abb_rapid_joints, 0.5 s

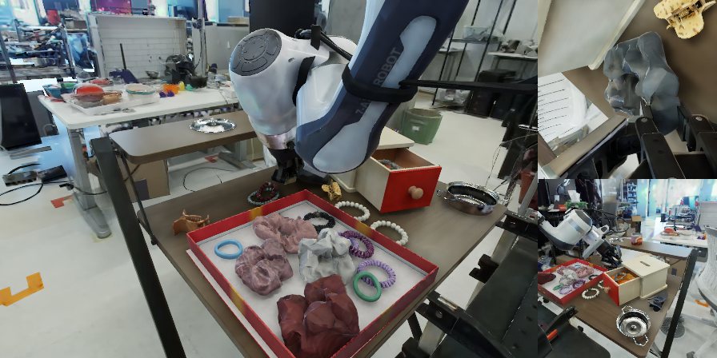R joints 36 64 -34 -92 -30 156 23, 724 -5 44, 32 -59 -74, -31 68 -67, 25. Camera 278 428 336, 69 -55 -46, -61 -79 4
MoveAbsJ [35.6,63.7,-34.0,-92.0,-30.1,156.0,23.1], vmax, fine, tool0;
g_MoveTo 25.1;

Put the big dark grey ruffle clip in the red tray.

MoveAbsJ [36.4,60.8,-34.5,-94.1,-30.5,155.5,22.3], vmax, fine, tool0;
g_MoveTo 0.1;
